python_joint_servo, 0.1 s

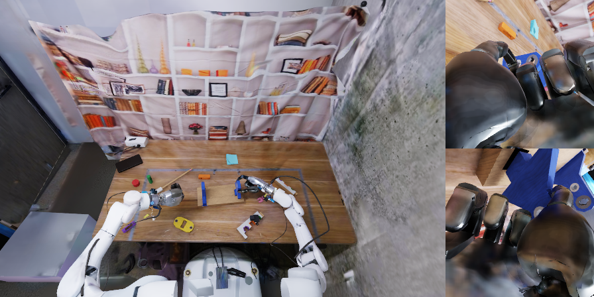R joints -37 -32 -18 -67 -6 31 30, 581 -96 107, -10 96 -26, -100 -10 2, 50, tips 40 -138 241, 40 -201 241, 36 -146 143, 59 -145 137, 72 -151 119. L joints 58 70 0 -115 121 -34 42, 519 256 186, 83 4 -55, 4 -100 0, 0, tips -34 172 214, -38 179 217, -21 159 126, 2 160 127, 18 171 111. Camera -65 37 1289, 62 -3 -78, -2 -100 2
right.servo_j([-0.651, -0.559, -0.313, -1.162, -0.103, 0.534, 0.515])
right.gripper.move(0.050)
right.move_thumb(0.040, -0.138, 0.241)
right.move_index(0.040, -0.201, 0.241)
right.move_middle(0.036, -0.146, 0.143)
right.move_ring(0.059, -0.145, 0.137)
right.move_little(0.072, -0.151, 0.119)
left.servo_j([1.018, 1.217, 0.004, -2.012, 2.106, -0.595, 0.728])
left.gripper.move(0.000)
left.move_thumb(-0.034, 0.172, 0.214)
left.move_index(-0.038, 0.179, 0.217)
left.move_middle(-0.021, 0.159, 0.126)
left.move_ring(0.002, 0.160, 0.127)
left.move_little(0.018, 0.171, 0.111)

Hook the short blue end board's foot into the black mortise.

right.servo_j([-0.650, -0.558, -0.314, -1.161, -0.103, 0.534, 0.516])
right.gripper.move(0.005)
right.move_thumb(0.040, -0.137, 0.241)
right.move_index(0.040, -0.200, 0.241)
left.move_index(-0.038, 0.179, 0.216)
